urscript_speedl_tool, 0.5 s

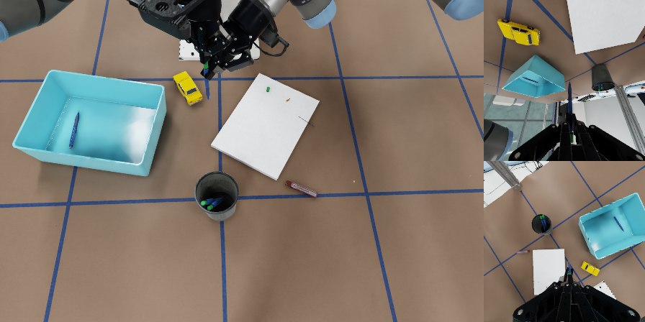R -52 488 448, 2 100 -1, -86 2 52, 0. L -48 542 452, -61 50 -61, 70 0 -71, 10. Camera 802, 4 91 41, 100 -5 0

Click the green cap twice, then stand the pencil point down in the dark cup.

speedl(in_tool([-0.001, -0.001, 0.000, 0.00, 0.00, 0.00]), a=5) # right
rq_move(255) # right
speedl(in_tool([0.000, 0.000, 0.000, 0.00, 0.00, 0.00]), a=5) # left
rq_move(255) # left
